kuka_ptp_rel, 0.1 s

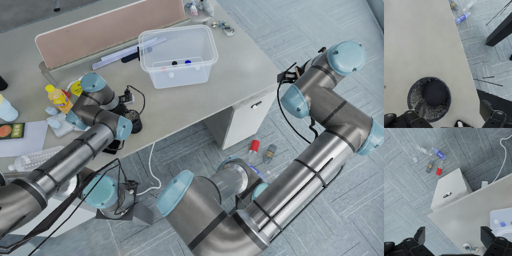R joints 44 -127 110 -95 -71 -42, 372 -373 433, 48 -3 -88, 1 100 -3, 88. L joints 69 -111 138 -123 -98 -127, 337 282 145, 5 -16 -99, -96 -27 0, 88. Camera -167 -43 1093, 45 3 -89, 6 -100 0

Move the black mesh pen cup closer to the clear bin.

L: PTP_REL {A1 0.14, A2 2.42, A3 1.81, A4 -4.22, A5 -0.02, A6 0.13}
